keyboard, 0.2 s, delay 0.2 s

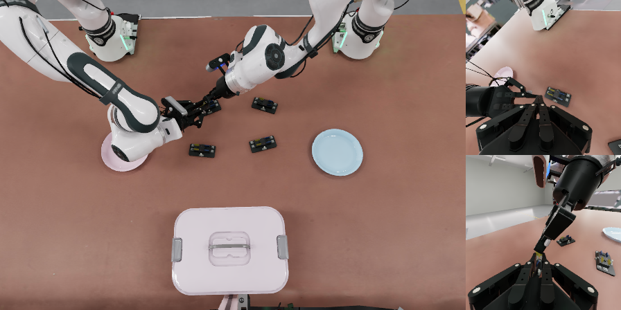R -131 925 535, 62 38 69, 73 3 -68, 16. L -115 905 548, -61 79 12, 62 37 69, 3. Camera 1034, -2 94 35, 100 2 0

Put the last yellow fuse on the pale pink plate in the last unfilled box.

R> z13 L> r1 w1 x3
